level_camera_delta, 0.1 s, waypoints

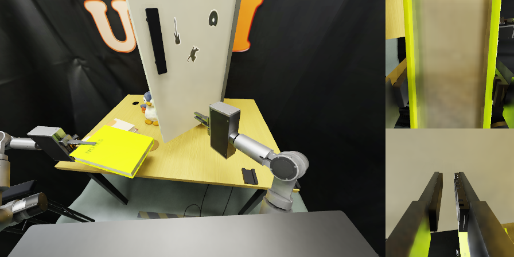R 14 288 386, -57 16 81, 9 99 -13, 10. L -405 396 323, 99 14 3, 14 -99 1, 40. Base. Head -2 42. Camera 578, -1 67 74, 100 1 0

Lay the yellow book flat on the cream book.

R490494507500500500499 L497501503500496500460 B500500500 E500499
